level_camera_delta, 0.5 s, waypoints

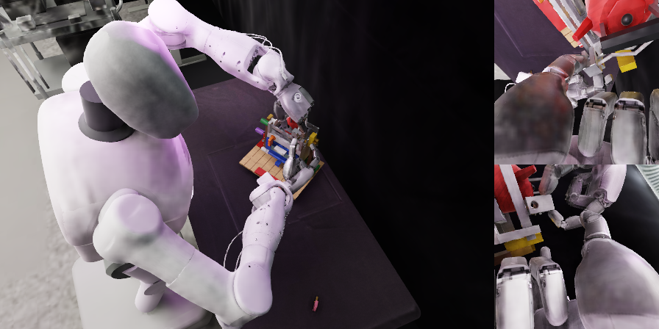R 161 822 634, 1 -35 94, -77 -60 -22, 67, tips -61 -55 199, -57 -135 199, -27 -77 96, -7 -80 91, 11 -88 81. L 146 811 681, 14 99 -2, 89 -14 -44, 18, tips -46 81 191, -46 108 192, -27 77 97, -6 80 92, 12 87 83. Camera 1063, -1 83 56, 100 1 0

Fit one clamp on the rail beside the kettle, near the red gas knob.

R500500500500500500503t500500500i500500500m500500500r500500500l500500500 L501508500500500500483t500500500i500500500l500500500
